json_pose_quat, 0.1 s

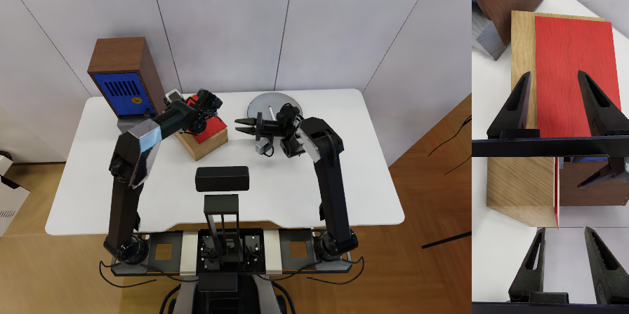R 401 -35 93, 16 99 -4, 5 3 100, 41. L 418 152 130, 67 34 -66, 57 -80 16, 52. Camera -158 -27 858, 49 0 -87, -1 -100 -1
{"right": {"position": [0.401, -0.035, 0.093], "rotation": [0.042, 0.072, 0.717, 0.692], "gripper": 0.041}, "left": {"position": [0.418, 0.152, 0.130], "rotation": [0.053, -0.858, -0.310, -0.407], "gripper": 0.052}}

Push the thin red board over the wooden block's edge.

{"right": {"position": [0.401, -0.036, 0.093], "rotation": [0.041, 0.073, 0.717, 0.692]}, "left": {"position": [0.416, 0.150, 0.095], "rotation": [0.060, -0.858, -0.310, -0.406], "gripper": 0.051}}
